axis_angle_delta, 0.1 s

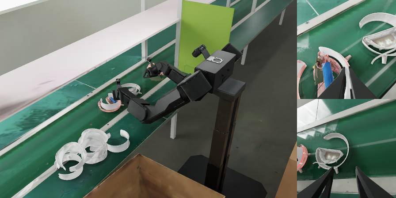R 595 -193 115, 70 17 -69, -6 -95 -30, 42. L 651 58 53, 61 -40 -68, -58 -82 -4, 7. Camera -551 1337 1223, 49 -66 -56, -81 -59 0

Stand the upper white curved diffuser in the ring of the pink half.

right position: 0.0 0.0 0.0; gripper: 4.3
left position: -0.1 0.1 -1.0; rotation: 0.47 0.84 -0.26 0.6; gripper: 0.0
